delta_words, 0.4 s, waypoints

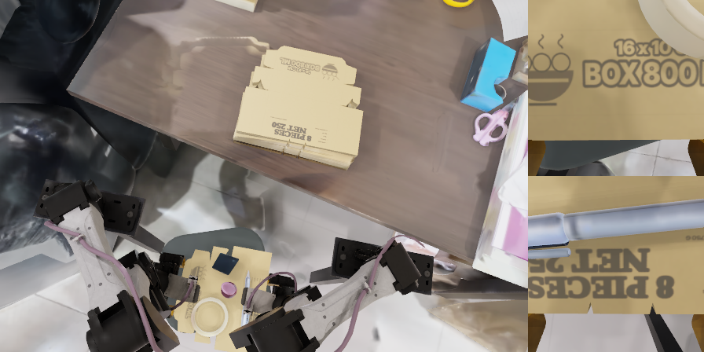R 81 1117 -26, -35 94 5, 17 1 98, 94. L -156 1104 21, 34 94 -7, -17 -1 -98, 94. Camera 867, 6 96 28, 100 -6 0

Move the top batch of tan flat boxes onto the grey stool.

R left 46 down 26 away 29 tipaway 4 cw 3 tipleft 9 L right 42 down 30 away 10 tipaway 1 ccw 2 tipright 9
